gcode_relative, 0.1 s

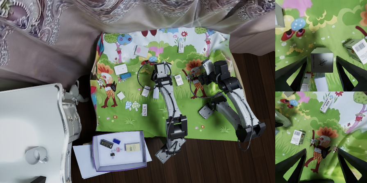R 206 -266 134, 48 -7 -88, -16 -99 -1, 81. L 370 -86 65, 14 -29 -95, -89 -46 1, 73. Camera 335 159 1288, 6 -6 -100, -70 -71 0

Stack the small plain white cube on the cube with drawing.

T1 G91 G1 X0.0 Y0.0 Z0.0 A0.0 B0.0 C0.0 S81.3
T2 G91 G1 X-0.4 Y0.5 Z-1.9 A0.0 B0.0 C0.0 S86.2
